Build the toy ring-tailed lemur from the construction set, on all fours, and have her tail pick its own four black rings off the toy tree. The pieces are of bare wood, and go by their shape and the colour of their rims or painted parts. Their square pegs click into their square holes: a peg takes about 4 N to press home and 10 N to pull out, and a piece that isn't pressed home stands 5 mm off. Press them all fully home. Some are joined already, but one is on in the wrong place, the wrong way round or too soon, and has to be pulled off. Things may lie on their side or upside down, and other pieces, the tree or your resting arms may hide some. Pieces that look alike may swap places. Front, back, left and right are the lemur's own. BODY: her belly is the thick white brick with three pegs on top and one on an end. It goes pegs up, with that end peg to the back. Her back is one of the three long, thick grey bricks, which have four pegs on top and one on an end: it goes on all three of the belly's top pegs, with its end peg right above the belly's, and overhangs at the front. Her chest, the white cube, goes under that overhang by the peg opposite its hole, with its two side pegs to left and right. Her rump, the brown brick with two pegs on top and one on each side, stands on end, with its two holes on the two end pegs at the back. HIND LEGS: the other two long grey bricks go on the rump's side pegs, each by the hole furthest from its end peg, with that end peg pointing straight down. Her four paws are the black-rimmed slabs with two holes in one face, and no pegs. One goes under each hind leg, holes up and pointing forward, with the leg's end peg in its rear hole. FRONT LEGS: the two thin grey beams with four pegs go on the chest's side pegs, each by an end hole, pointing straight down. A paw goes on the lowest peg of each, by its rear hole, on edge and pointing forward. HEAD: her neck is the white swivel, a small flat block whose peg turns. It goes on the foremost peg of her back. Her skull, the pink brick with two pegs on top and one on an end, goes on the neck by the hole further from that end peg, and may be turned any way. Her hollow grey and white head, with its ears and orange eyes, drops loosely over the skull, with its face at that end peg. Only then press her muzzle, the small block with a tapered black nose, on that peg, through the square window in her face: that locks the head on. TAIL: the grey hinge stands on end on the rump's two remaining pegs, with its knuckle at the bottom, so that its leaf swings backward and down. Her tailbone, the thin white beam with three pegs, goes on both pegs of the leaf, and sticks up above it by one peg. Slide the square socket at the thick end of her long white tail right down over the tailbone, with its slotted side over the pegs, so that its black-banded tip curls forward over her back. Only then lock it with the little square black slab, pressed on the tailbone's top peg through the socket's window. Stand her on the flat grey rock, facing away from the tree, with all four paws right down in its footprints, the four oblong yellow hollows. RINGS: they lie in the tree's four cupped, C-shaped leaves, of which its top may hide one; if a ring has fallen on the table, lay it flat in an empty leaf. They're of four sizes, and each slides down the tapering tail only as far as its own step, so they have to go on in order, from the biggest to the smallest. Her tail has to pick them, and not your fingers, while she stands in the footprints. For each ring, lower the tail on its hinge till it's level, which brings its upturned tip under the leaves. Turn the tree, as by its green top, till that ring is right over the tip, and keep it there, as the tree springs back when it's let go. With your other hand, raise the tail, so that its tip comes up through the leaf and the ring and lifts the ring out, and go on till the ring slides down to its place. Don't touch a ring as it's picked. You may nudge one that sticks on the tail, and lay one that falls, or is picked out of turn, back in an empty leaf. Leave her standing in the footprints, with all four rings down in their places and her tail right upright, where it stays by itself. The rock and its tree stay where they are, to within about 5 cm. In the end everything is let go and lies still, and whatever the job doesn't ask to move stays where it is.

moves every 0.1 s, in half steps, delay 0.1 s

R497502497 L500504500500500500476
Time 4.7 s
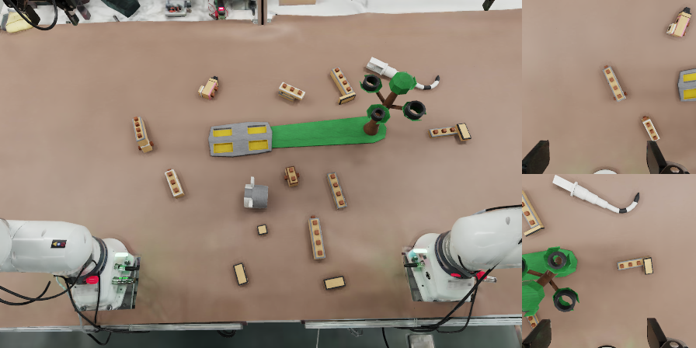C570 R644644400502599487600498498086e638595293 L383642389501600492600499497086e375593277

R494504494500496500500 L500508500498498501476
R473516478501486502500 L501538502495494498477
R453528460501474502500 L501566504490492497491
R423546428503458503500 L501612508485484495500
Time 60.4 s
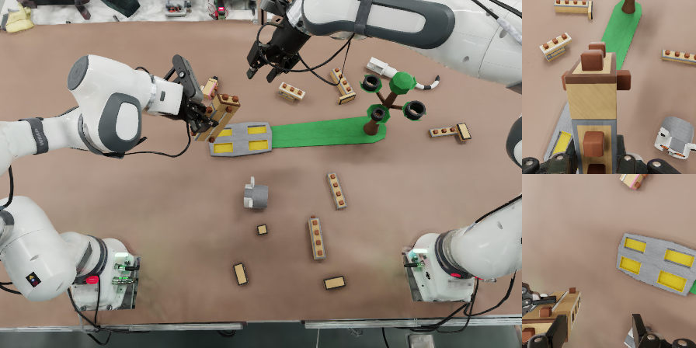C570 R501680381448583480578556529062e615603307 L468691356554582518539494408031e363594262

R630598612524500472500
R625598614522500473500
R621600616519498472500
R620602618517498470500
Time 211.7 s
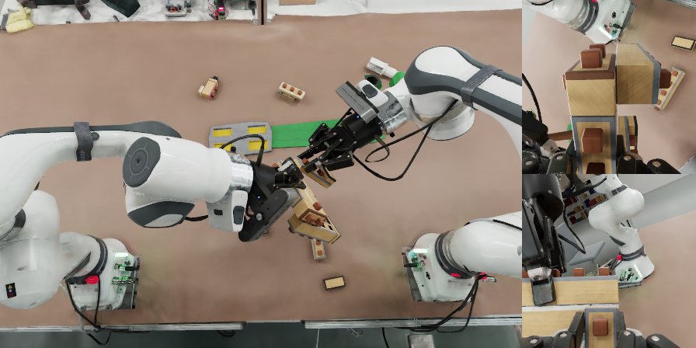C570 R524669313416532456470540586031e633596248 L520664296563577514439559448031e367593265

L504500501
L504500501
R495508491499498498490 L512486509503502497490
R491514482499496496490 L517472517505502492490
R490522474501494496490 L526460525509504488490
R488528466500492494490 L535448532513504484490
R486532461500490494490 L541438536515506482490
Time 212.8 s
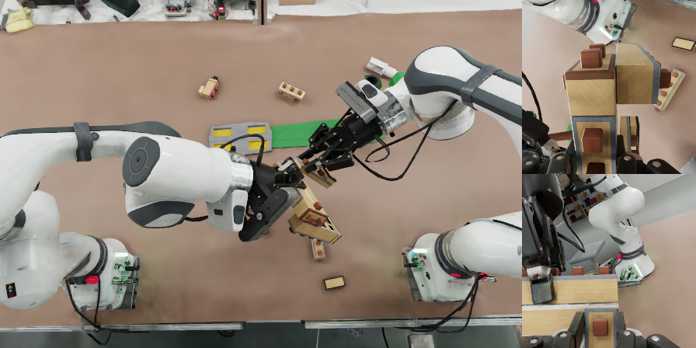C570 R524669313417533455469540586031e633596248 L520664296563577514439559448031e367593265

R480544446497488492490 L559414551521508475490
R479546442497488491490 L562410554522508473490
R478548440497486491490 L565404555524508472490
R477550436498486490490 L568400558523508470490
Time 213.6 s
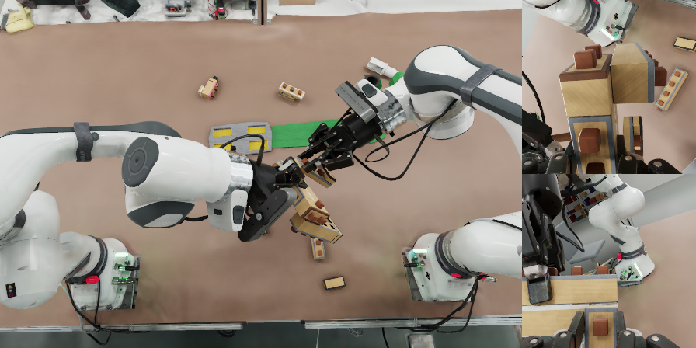C570 R524669313417533455469540586031e633596248 L521663296564576514439561449033e367593265

R479552435498486490490 L566404559521506471490
R479552435498486490490 L566404559521506471490
R479552435498486490490 L566404559522506473490
R479552435498486490490 L566404559522506473490
R479552435498486490490 L566404559522506473490
R479552435498486490490 L566404559522506473490
R479552435498486490490 L566404559522506473490
R479552435498486490490 L566404559522506473490
R479552435498486490490 L566404559522506473490
R483542447497488492490 L551424547518504479490
R485534459498492494490 L542440538513504483490
R488528466499494496490 L532454531510502488490
R490522472499494496490 L524464525507502491490
R490522472499494496490 L523466523507502491490
R492516479499496498490 L518474519504500494490
R494512483 L514480516
R496510489499498498490 L511484513501500497490
R497506491 L508490510
R500504494500500500490 L505494507500498500490
R501502497 L501498504
R503500501 L499502503498498501490
R503498503 L496504501
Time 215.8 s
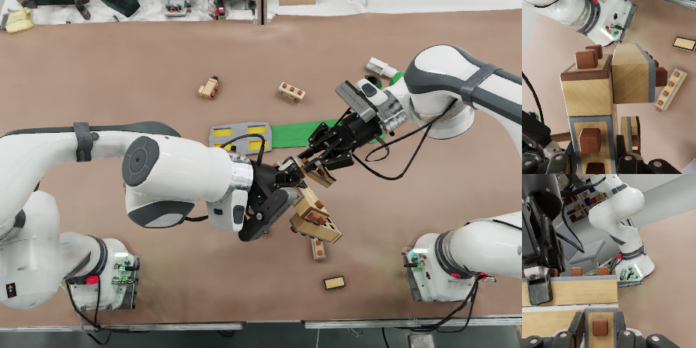C570 R524669314417533455469540586031e633596248 L521663296563576514439560449032e367593265

L496504501
L498504501
L498504501
L498504501
L498504501
L498504501
L498504501
L498504501
L498504501
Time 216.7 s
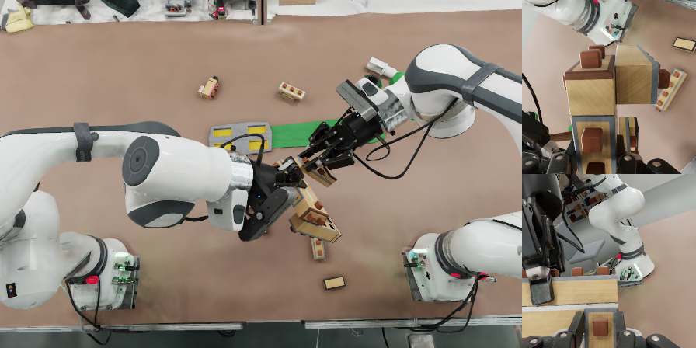C570 R524669314417533455469540586031e633596248 L520663296563576514439560448032e367593265

L498504501
L498504501
L498504501
hold
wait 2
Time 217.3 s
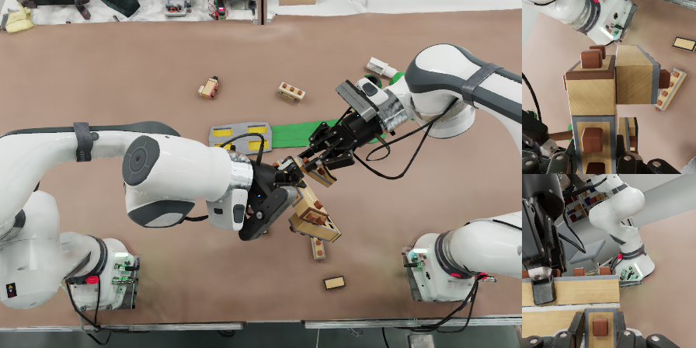C570 R524669314417533455469540586031e633596248 L520664297563576514439560447031e367593265

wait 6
R503498501
R505496502
R508494505
R509492507
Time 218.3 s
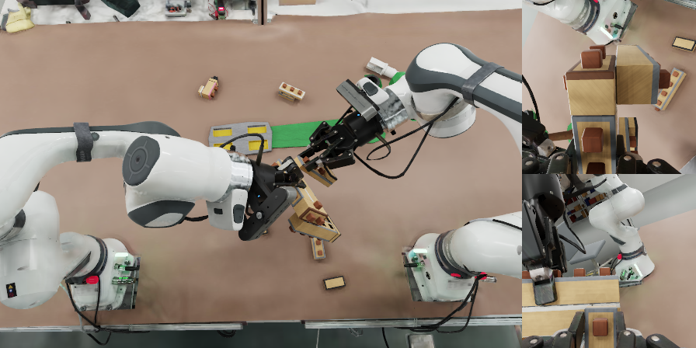C570 R524668314417533455469541586031e633596248 L520664296563576514439559447031e367593265

R508492505
R505494502
R502496499
hold
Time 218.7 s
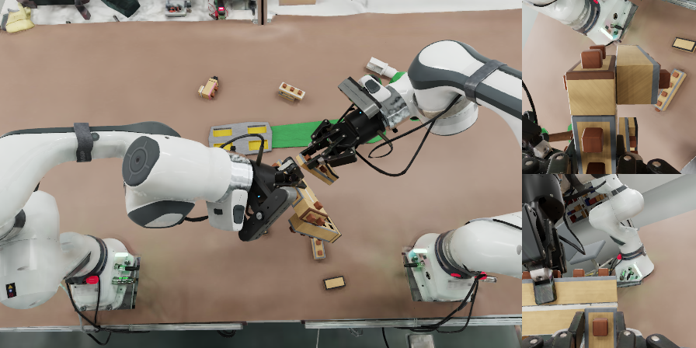C570 R525668315417533455469541586031e633596248 L520664296563576514439560448031e367593265

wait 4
R499502496 L501498502
R495508493504502499490
R489518483505498496490 L510484509503502497490
R483530472506496494490 L519470517505502492490
R483536464505494492490 L528460524510504488490
R483538464504494492490 L534450530512506487490
R485534465504494492490 L534448530514506486490
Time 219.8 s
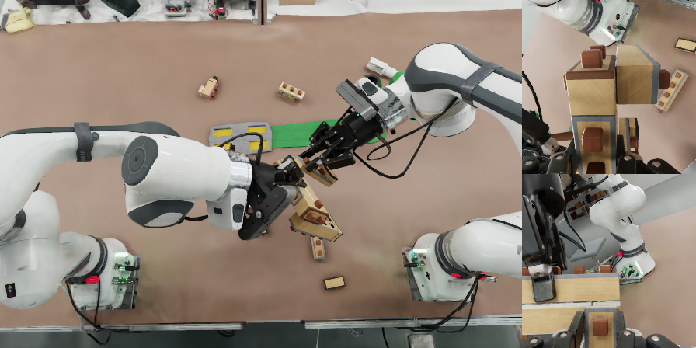C570 R525669314418534454469540586031e632596248 L520664297564576514440560447031e367593266

R482538457504494492490 L543434537517506483490
R481542454503492490490 L549426542518506481490
R479544448503490490490 L553418547520506478490
R479544448503490490490 L553418547520506478490
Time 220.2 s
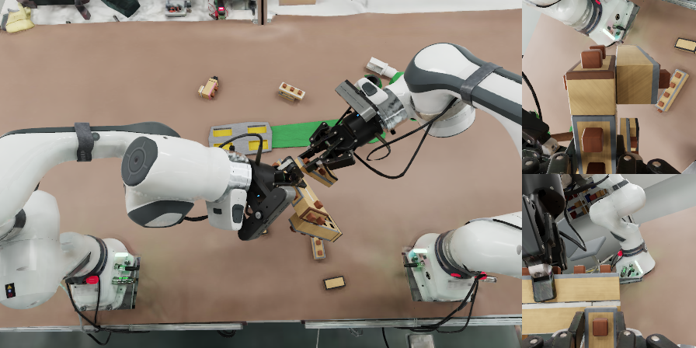C570 R525669314418534454469540586031e632596248 L520664297564575514440561448031e367593266

R478546444503490490490 L558412549522508477490
R477548442503490490490 L560408553522508477490
R476550439502488489490 L563402556523508475490
R475552437502488489490 L566398559525508474490
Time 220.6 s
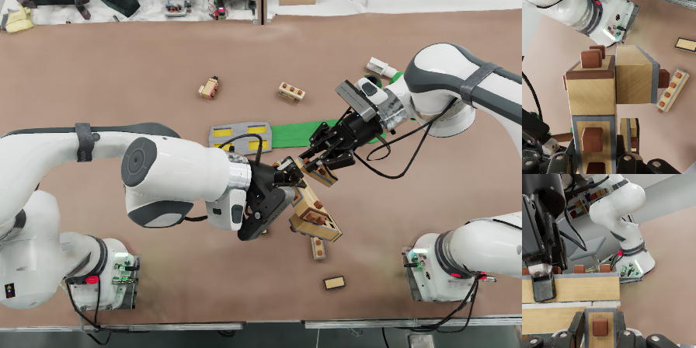C570 R525669314418534454469540586031e632596248 L520664297565575514440561448031e367593266

R473556433502486489490 L571392559524508472490
R475558430502486489490 L572390563526508471490
R475558430502486489490 L572390563526506471490
R475558430502486489490 L570390564524506472490
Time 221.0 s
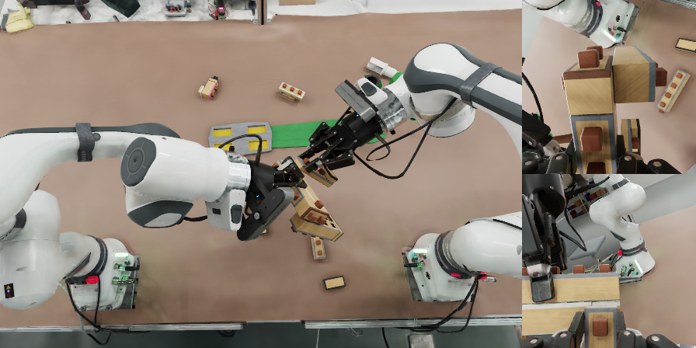C570 R524669313418535454469540586031e632596248 L521664297565574513440562449032e367593266

R475556430502486489490 L570390564525506474490
R475556430500486489490 L570390564525506474490
R475556430500486489490 L570390564525506474490
R475556430500486489490 L570390564525506474490
R475556430500486489490 L570390564525506474490
R475556430500486489490 L570390564525506474490
R475556430500486489490 L570390564525506474490
R475556430500486489490 L570390564525506474490
R475556430500486489490 L570390564525506474490
R475556430500486489490 L570390564525506474490
R475556432500486489490 L570390564525506474490
R500500500500500500490 L500500500500500500490
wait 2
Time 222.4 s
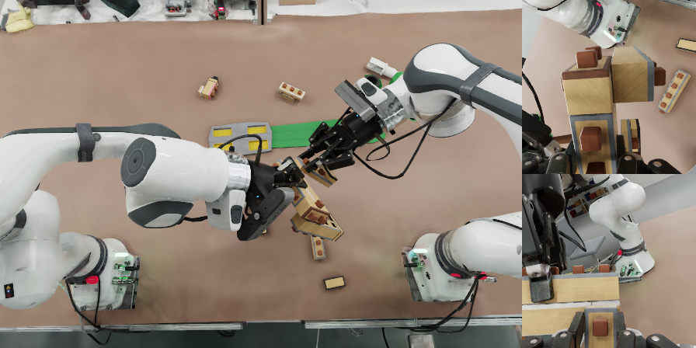C570 R524669314418535454469540586031e632596248 L521664296565574513440562449032e367593266

L503496501
L503496501
R499502498500502500490 L500494500499498503490
R499500498503504501490 L498494501498496505490
L498494501498496505490
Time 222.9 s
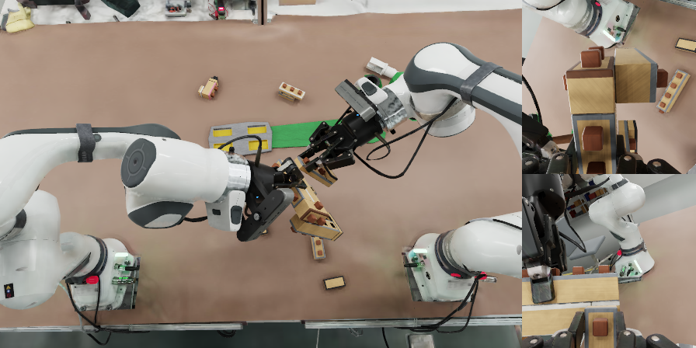C570 R524669314418535454469540586031e632596248 L521664296565574513440562449032e367593266

L499494503498496505490
L499492504
L499492504
L499492504
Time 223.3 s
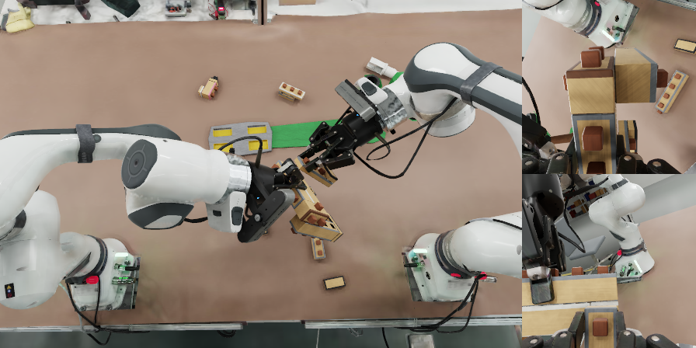C570 R524669314418535454469540586031e632596248 L521664296565575513440561448032e367593266

L499492504
L499492504
L499494504
hold
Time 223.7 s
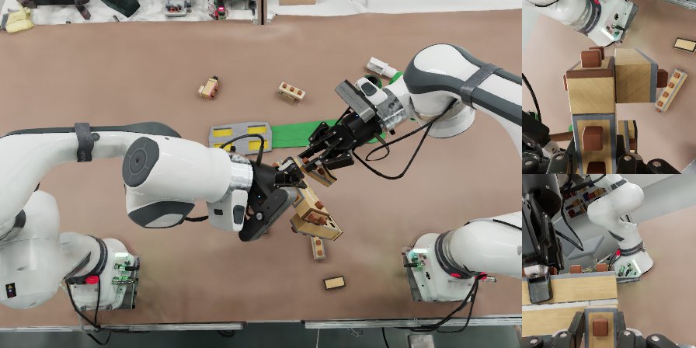C570 R524669314418535455470539587031e633596248 L521664296564576514440560448032e367593265

hold
hold
hold
hold
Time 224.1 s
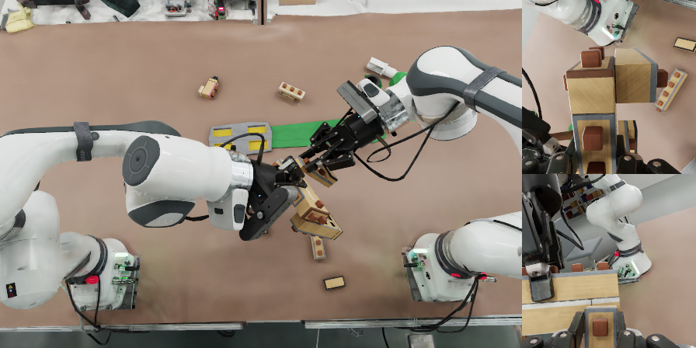C570 R525669314417535457471539587031e633596246 L521663297563576514439560447032e367593265

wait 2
R496500501497494503490
R494498502496490508490
R494498502496490508490
R494498502496490508490
R494498502496492506490
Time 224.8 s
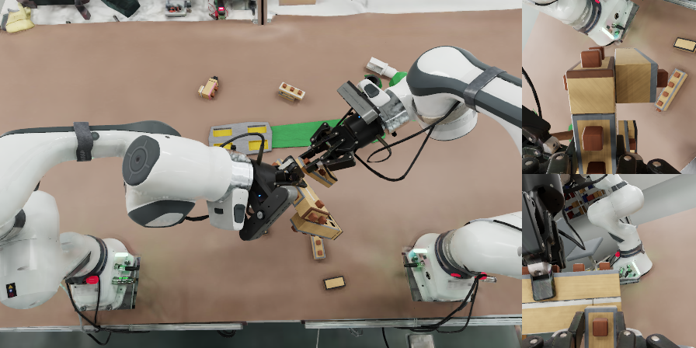C570 R525669313417534456470538587031e633596246 L521663297563576514440560447032e367593265

R495498504496492506490
R493498505496492506490
R493498505495492504490
R493498505495492504490
R493498505495492504490
R493498505495492504490
R499492509495492504490
R505486515495492504490
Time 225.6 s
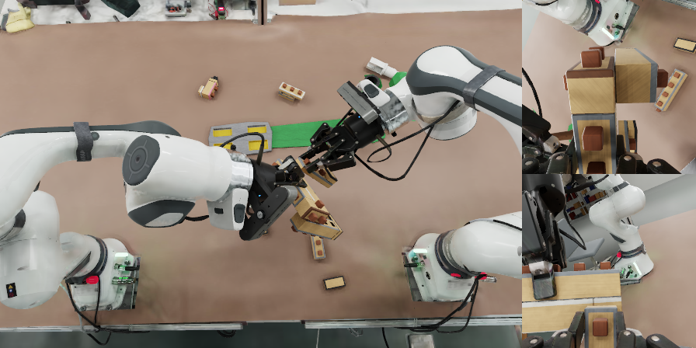C570 R525669313417534455469538587031e633596247 L521663297563576514440560447032e367593265

R508484521500492500490
R507486525506490494490
R507488525509488488490
R507488525510486486490
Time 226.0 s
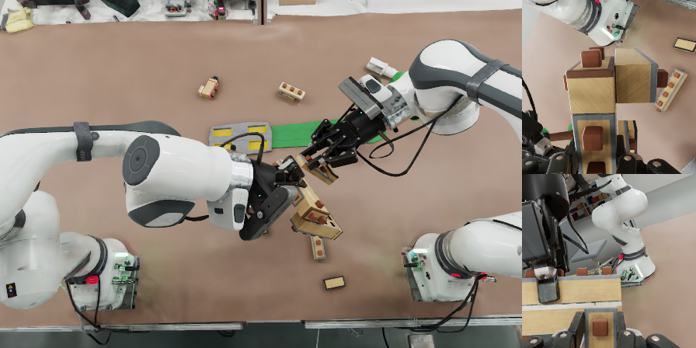C570 R525667314418534454467537587031e633596248 L521663297563576514440560447032e367593265

R506492523504490488490
R506496521500494489490
R506502517497496492490
R505506515495496493490
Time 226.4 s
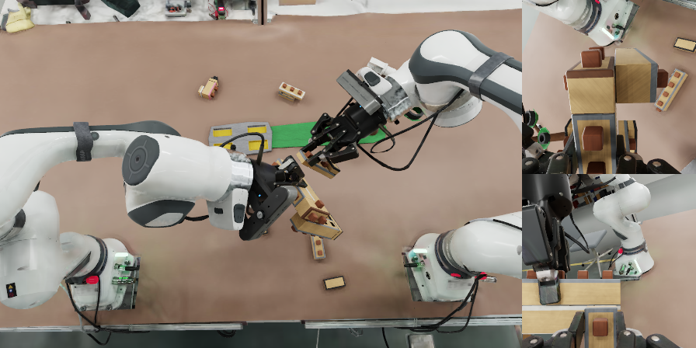C570 R525665316420538453465534587031e633596248 L521663297563576514440560447032e367593265

R505506515495496493490
R505506515495496493490
R507506514495496493490
R507504514495496493490
R507504514495496493490
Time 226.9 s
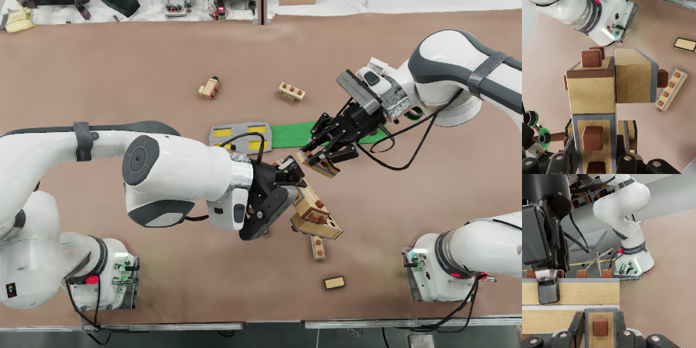C570 R525665316420538453465534587031e633596249 L521663297563576514440560447032e367593265

R507504512495496493490
R502508512495496493490
R499512509495496493490
R496516508494496496490
R494520506494494496490
R494518506494496496490
R495514508497496497490
R495510510
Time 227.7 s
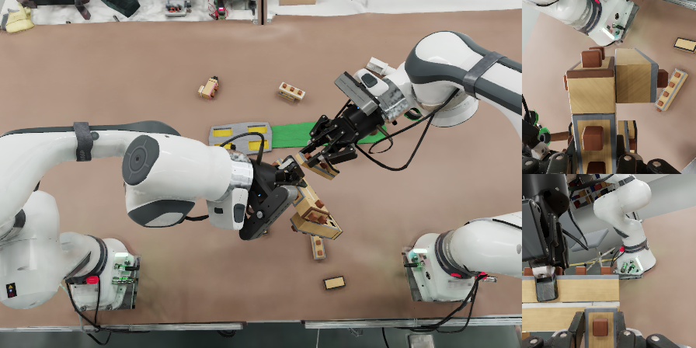C570 R525667315421538452465536586031e633595250 L521663297563576514440560447032e367593265

R495506510
R497506510
R497506510
R497506510
R497506510
R493506511
R490508514501494496490
R492506514
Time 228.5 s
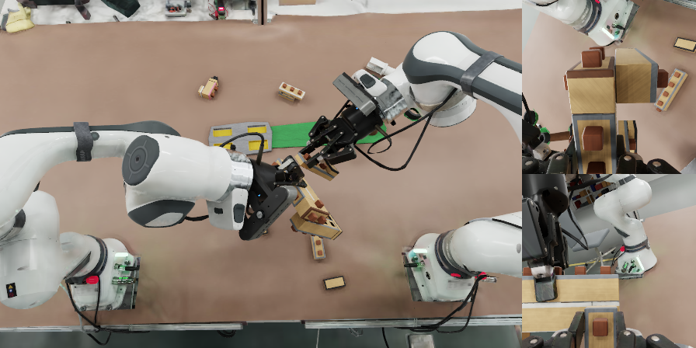C570 R525667315421538451464537586031e632595251 L520663297563576514440560447032e367593265

R494506513
R500506511
R502508510
R503508509
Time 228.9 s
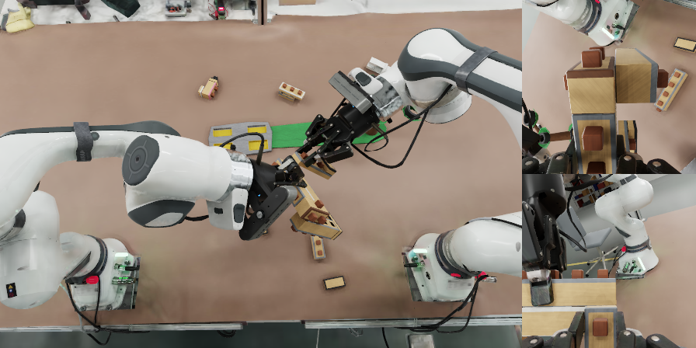C570 R523667316422538450463537585031e632594253 L520663297563576514440560447032e367593265

R505508509
R505508509
R505506509
R505508507503500497490
R504508505
R504508505
R504508505
R505508507
R505508507
R505508507
R504508505
R504508505
R504506505
R505508502505502496490
R507508502505502496490
R506508500505502496490
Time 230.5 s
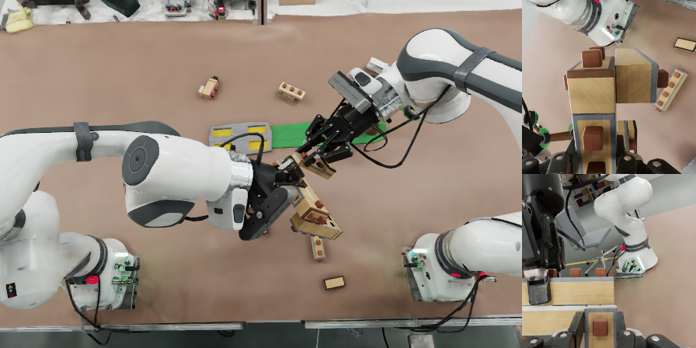C570 R523667316422538450464537586031e631594254 L520663297563576514440560447031e367593265

R508506499
R508506499
R508506499
R508506499
R508506499
R508504499
R510504498
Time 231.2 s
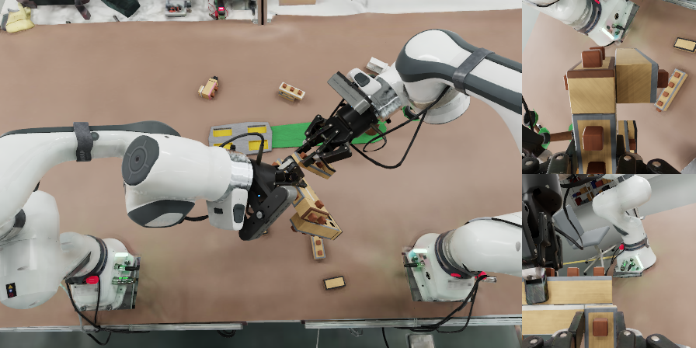C570 R523668316422539451464537586031e631594253 L520663297563576514440560447031e367593265

R508502499
R508502497
R508502497
R508502497
R509502497
R512500498
R509500497
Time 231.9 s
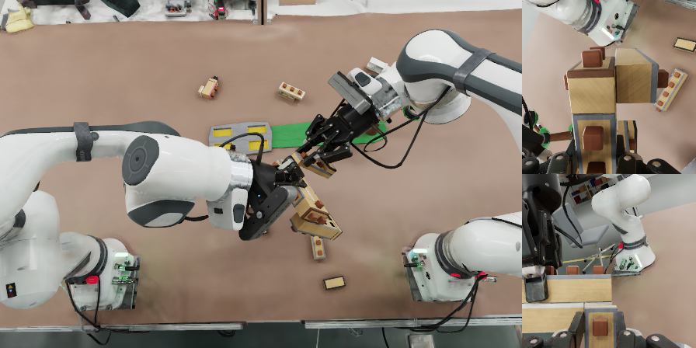C570 R523668317422540451464536586031e631595253 L520663297563576514440560447031e367593265

R508498497
R507498495
R505500496
R505500496
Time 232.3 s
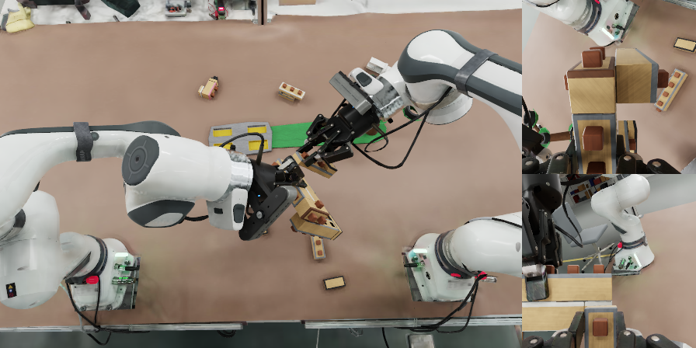C570 R524668317422540452465535587031e631595252 L520663297563576514440560447031e367593265

R505500496
R505500496
R505500496
R505500496
R502500495
R501500496
R498502494
R496502495
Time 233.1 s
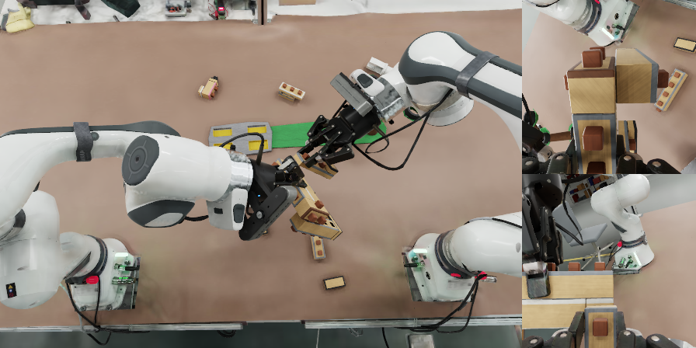C570 R524669316422541452465535587031e632595251 L520663297563576514440560447031e367593265

R494502494
R492502495
R490502495
R490500497
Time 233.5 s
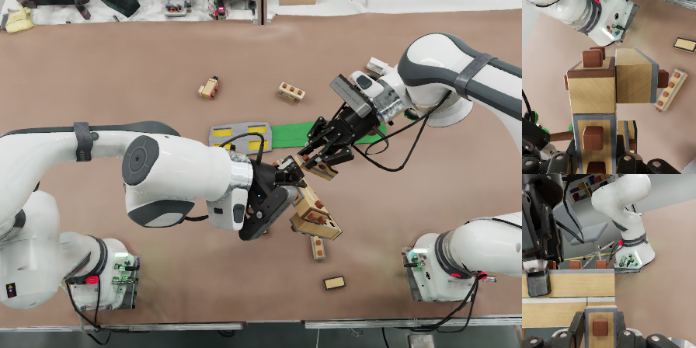C570 R524669315423541452465536587031e631595251 L520663297563576514440560447031e367593265

R492498501
R492498501
R492498501
R492498501
R492498501
R492498501
R492498501
R495494504
R500490506
R501488508
R504484511
R507480514
R510480516497500503490
R509480514
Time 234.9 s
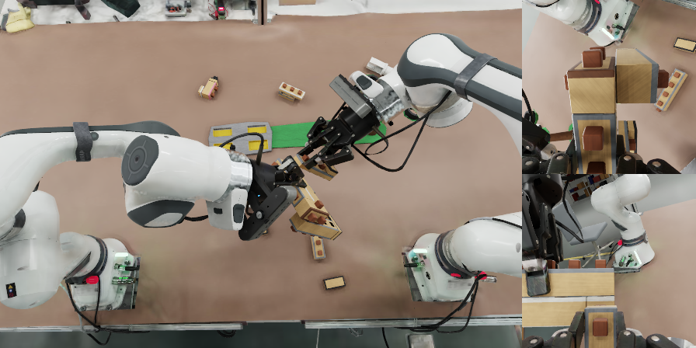C570 R524669316423541452465535587031e631595251 L520663297563576514440560447031e367593265

R507482508
R506484504
R503484503
R503484503
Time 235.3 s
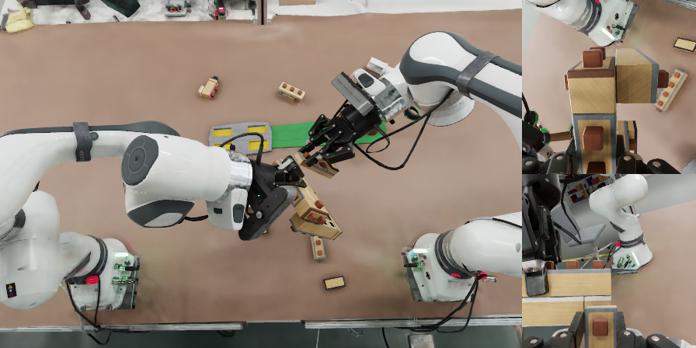C570 R525669317422541453466535587031e632595251 L520663297564576514440560447031e367593265

R503484503
R503484503
R503484503
R503488503
R503492503
hold
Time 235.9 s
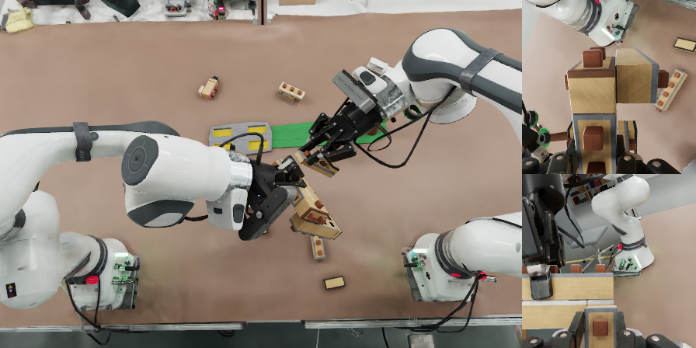C570 R525667317422540452465535587031e632595251 L520663297564576514440560447031e367593265

hold
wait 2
R497506497
R494508496498500501490
R492508496
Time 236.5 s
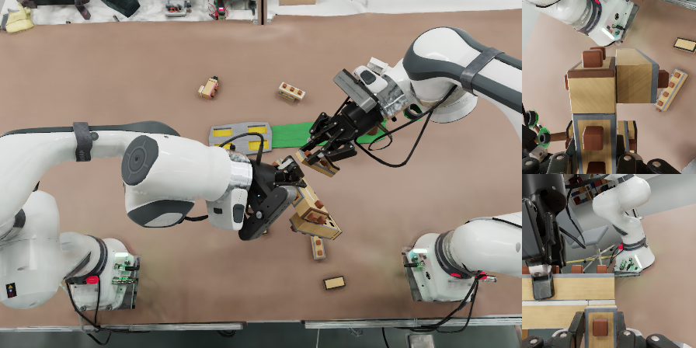C570 R525667317422540452464535587031e632595251 L520663297564576514440560447031e367593265

R492508496
R492508496
R492508496
R492508496
R492506496
R492506496
R495504498
R496502499
R496502499
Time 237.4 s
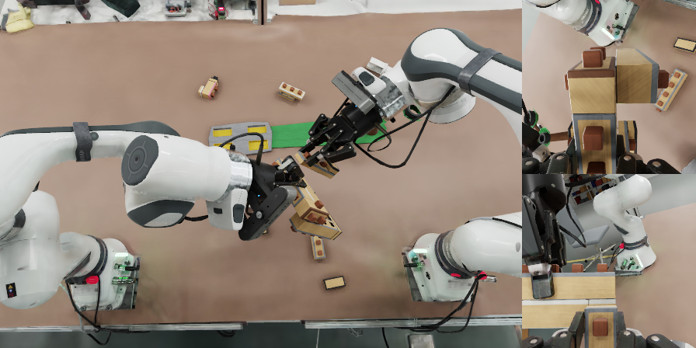C570 R525667316422540451464536586031e631595252 L520663297564576514440560447031e367593265

R496502499
R493504498
R490506495
R490506497
R491504499
R494504500
R494502502
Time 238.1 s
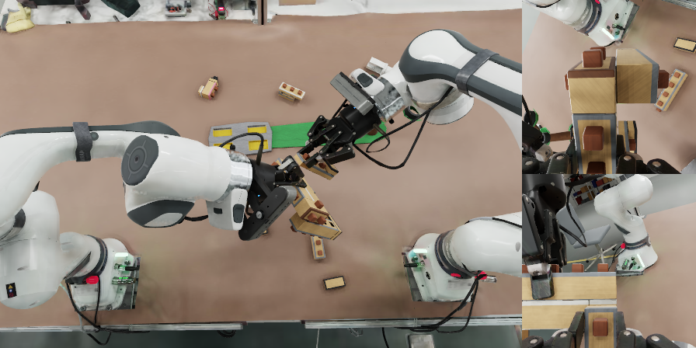C570 R524668316422539450464537586031e631595252 L520663297564576514440560447031e367593265

R494502502
R494502502
R494502502
R494502502
R496502501
R496502499
R498502501
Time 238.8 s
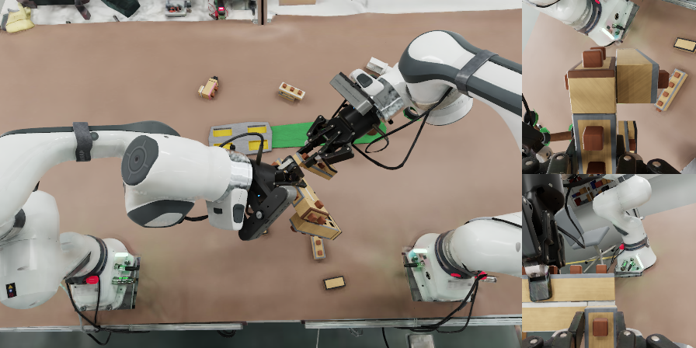C570 R524668316422539451464537586031e631595252 L520663297563576514440560447031e367593265

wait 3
R496500501
R494498500
R494498500
R496498499
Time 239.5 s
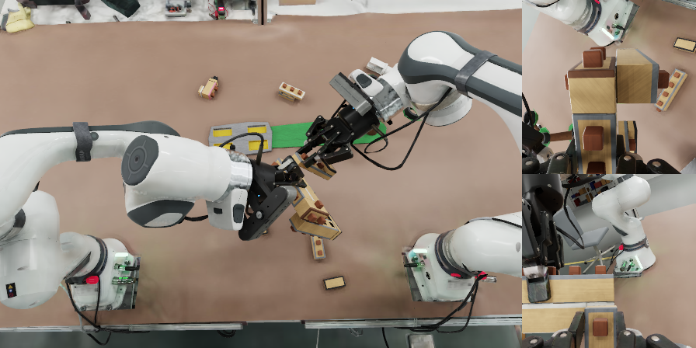C570 R523668316422539452465536586031e631595252 L520663297563576514440560447031e367593265

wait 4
R496500501
R496500499
R496502499
R495502498
R495502498
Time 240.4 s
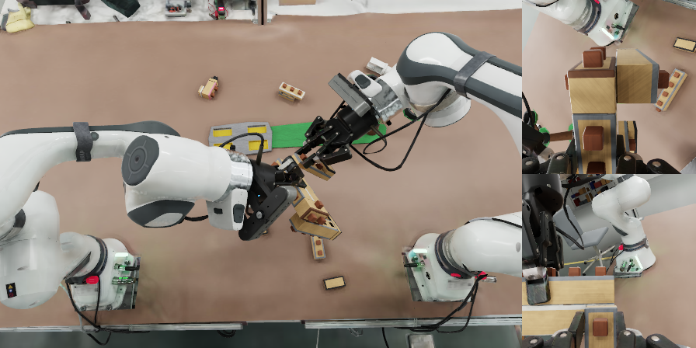C570 R523668315422539452465536586031e631595252 L520663297563576514440560447031e367593265

R495502498
R497502499
hold
hold
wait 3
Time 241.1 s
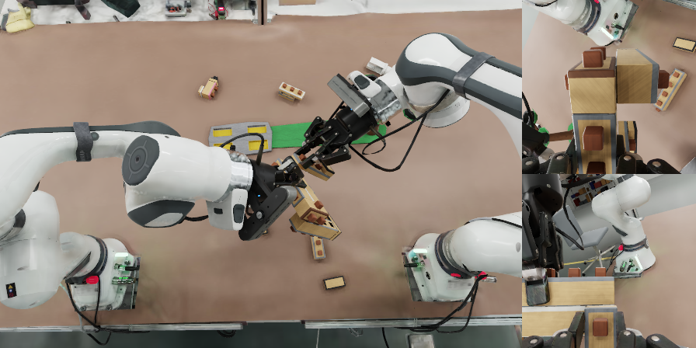C570 R522668315421539452465536586031e631595252 L520664297563576514439560447031e367593265

hold
R497502497
R494504496
R494504496
R494504496
R496504495 L502496499
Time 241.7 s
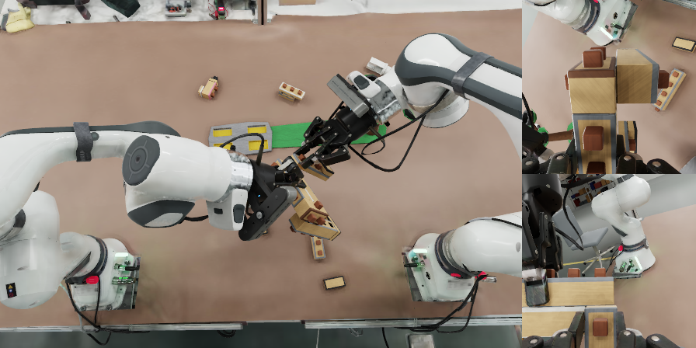C570 R522669315421539452465536586031e631595252 L520664296563577514439559447031e367593265

R496502495 L502496499
R496502495 L502496499
R496502495 L502496499
R496502495 L502496499
R496502495 L502496499
R493512488502500499490 L506490504501500497490
R493520481 L512484509503502497490
R492522477 L516476513506502494490
R492522473501498497490 L523466517507502491490
R492520473 L524464519507502489490
R493520470501496496490 L529456521509504488490
